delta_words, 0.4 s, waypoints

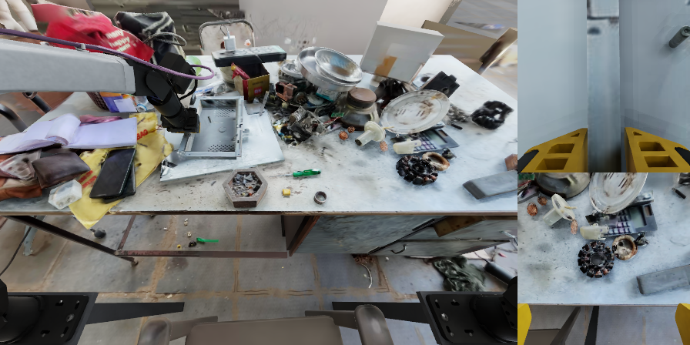R 475 129 257, -1 86 51, 100 0 1, 93. L -222 406 455, 0 91 42, 100 0 1, 20. Camera 440, 0 82 58, 100 0 0

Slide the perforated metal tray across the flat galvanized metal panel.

R right 0 L left 4 up 3 near 6 tipnear 1 close 6
